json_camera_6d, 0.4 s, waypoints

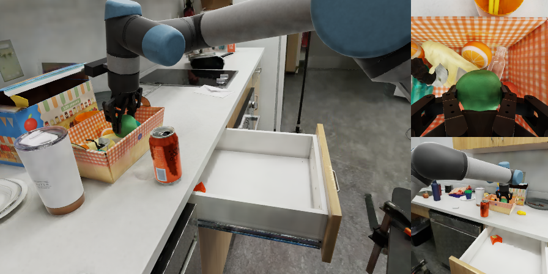R -222 -37 727, -16 82 54, 37 -46 81, 51. Camera 381, -5 -88 -47
{"arm": {"position": [-0.222, -0.037, 0.727], "rotation": [-0.916, -0.328, 0.231, 0.368, -0.461, 0.807], "gripper": 0.051}}

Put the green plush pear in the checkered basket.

{"arm": {"position": [-0.221, -0.033, 0.729], "rotation": [-0.916, -0.327, 0.231, 0.368, -0.461, 0.807], "gripper": 0.011}}
